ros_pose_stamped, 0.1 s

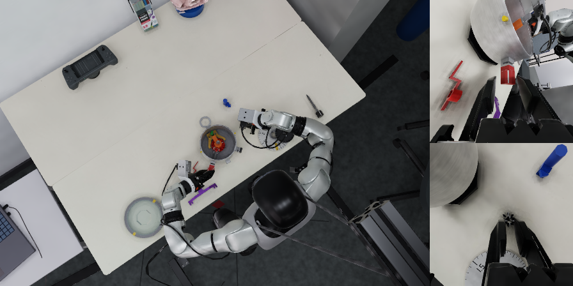R 313 -131 21, 37 35 -86, 69 -72 0, 13. L 235 96 63, 4 -89 -45, -48 -41 78, 35. Camera 76 163 1440, 17 -10 -98, -56 -83 -1
right_pose: {position: {x: 0.3127, y: -0.1308, z: 0.0210}, orientation: {x: -0.896, y: -0.359, z: -0.243, w: 0.095}}
right_gripper: {position: 0.0127}
left_pose: {position: {x: 0.2350, y: 0.0958, z: 0.0634}, orientation: {x: 0.827, y: -0.198, z: 0.147, w: 0.505}}
left_gripper: {position: 0.0349}

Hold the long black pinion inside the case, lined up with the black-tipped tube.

right_pose: {position: {x: 0.3135, y: -0.1293, z: 0.0217}, orientation: {x: -0.896, y: -0.359, z: -0.243, w: 0.096}}
right_gripper: {position: 0.0025}
left_pose: {position: {x: 0.2350, y: 0.0957, z: 0.0632}, orientation: {x: 0.827, y: -0.198, z: 0.147, w: 0.505}}
left_gripper: {position: 0.0346}
